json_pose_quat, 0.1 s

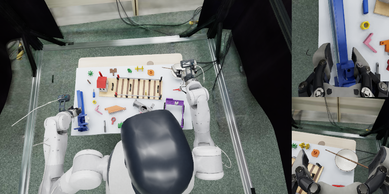R 556 -232 256, 96 17 -24, 17 -98 1, 126. L 357 429 89, 55 -11 -83, 7 -98 17, 40. Camera 9 16 1235, 33 -2 -94, -5 -100 0
{"right": {"position": [0.556, -0.232, 0.256], "rotation": [0.048, -0.785, -0.073, -0.613], "gripper": 0.126}, "left": {"position": [0.357, 0.429, 0.089], "rotation": [0.072, 0.955, 0.057, 0.283], "gripper": 0.040}}

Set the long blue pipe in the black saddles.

{"left": {"position": [0.359, 0.428, 0.083], "rotation": [0.073, 0.955, 0.057, 0.283], "gripper": 0.038}}
